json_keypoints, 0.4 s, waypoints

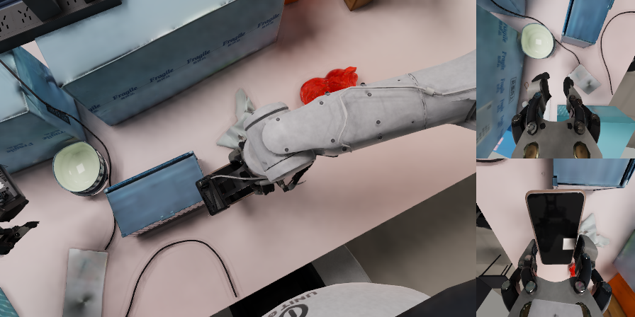R 324 -61 116, 1 17 -99, 100 0 1, 76. L 429 343 208, 10 -43 -90, -97 -22 0, 26. Camera 238 11 919, 15 -8 -98, -46 -89 0
{"right": {"points": [323.1, -81.2, 234.0, 276.5, -60.8, 115.3, 372.1, -60.8, 116.2]}, "left": {"points": [417.8, 394.8, 315.5, 407.0, 338.1, 207.8, 451.9, 348.4, 207.7]}}

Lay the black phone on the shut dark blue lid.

{"right": {"points": [359.5, 47.5, 249.7, 323.3, 65.4, 130.7, 397.9, 64.0, 131.1]}, "left": {"points": [417.8, 394.9, 315.4, 407.2, 338.2, 207.7, 451.7, 348.4, 207.7]}}
